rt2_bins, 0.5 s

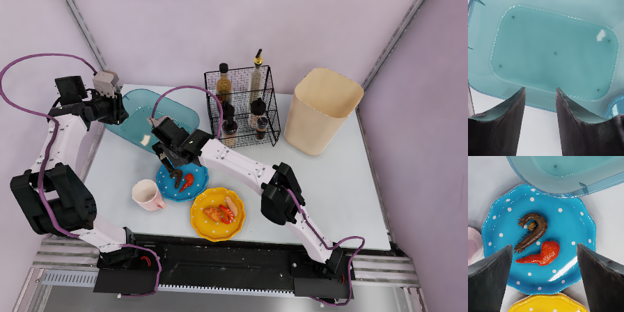R 307 188 130, 46 45 -76, 69 -72 0, 66. L 431 386 206, 78 -20 -59, -24 -97 1, 30. Camera -114 -8 864, 51 0 -86, 4 -100 2

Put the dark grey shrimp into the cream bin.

0 130 130 120 128 127 128 54 128 128 128 128 128 128 167
